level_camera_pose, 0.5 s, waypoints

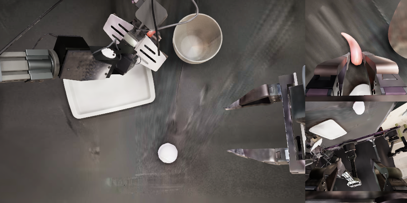R 137 493 -39, -89 44 -12, -1 -29 -96, 68. L -1 706 182, 36 80 47, 77 3 -64, 20. Camera 719, 0 100 2, 100 0 0
R534623240411544488499471404068 L500676295536580547577503436020

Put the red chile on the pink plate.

R527631229429569489479464409068 L500665295533579551583501444000
